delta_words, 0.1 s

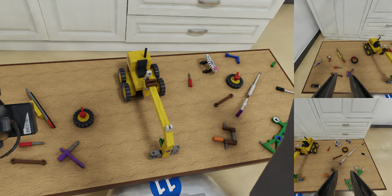R 460 386 338, -10 79 60, 99 0 17, 26. L -196 388 213, -13 80 59, 98 1 20, 27. Camera 992, 10 81 57, 99 -12 0

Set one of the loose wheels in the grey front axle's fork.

R left 9 down 18 away 28 tipnear 11 ccw 1 tipright 2 L left 2 down 16 away 29 tipnear 11 cw 1 tipright 3 close 1
